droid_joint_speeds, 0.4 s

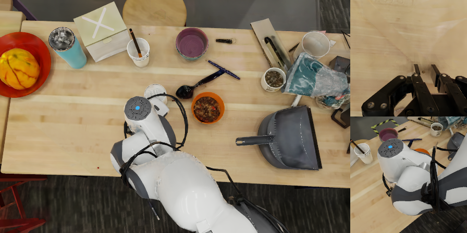R joints 16 22 9 -126 -5 147 28, 489 245 18, -3 1 -100, 0 100 1, 24. Camera 303 148 1130, 22 0 -98, -1 -100 0

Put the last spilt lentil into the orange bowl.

[0.02, -0.01, -0.02, -0.01, 0.00, 0.02, 0.00, 0.73]
